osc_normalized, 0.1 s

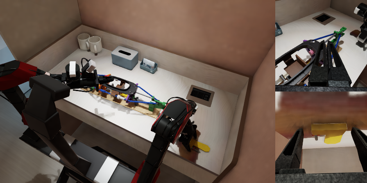R 309 -429 14, 0 -47 -88, 100 -2 0, 70. L 289 5 234, 73 -68 -13, -67 -74 7, 0. Camera -192 -428 854, 57 35 -74, 52 -85 0

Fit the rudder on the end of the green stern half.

[0.000, 0.000, 0.000, 0.000, 0.000, 0.000, 0.39, 0.000, 0.000, 0.000, 0.000, 0.000, 0.000, 0.50]
